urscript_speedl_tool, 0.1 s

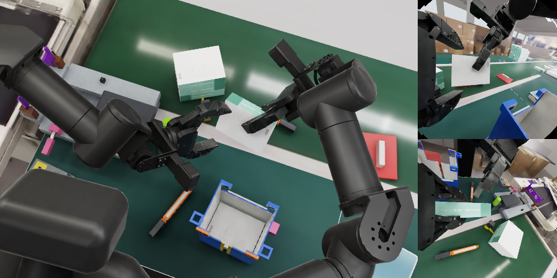R 102 1008 405, -64 76 -9, 46 47 75, 36. L 45 1001 395, 82 42 39, -25 87 -42, 108. Camera 1200, 0 94 34, 100 0 0

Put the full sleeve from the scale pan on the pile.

speedl(in_tool([0.030, -0.008, 0.011, 0.07, 0.00, 0.04]), a=5) # right
rq_move(180) # right
speedl(in_tool([-0.007, -0.007, -0.001, 0.02, -0.02, 0.01]), a=5) # left
rq_move(0) # left
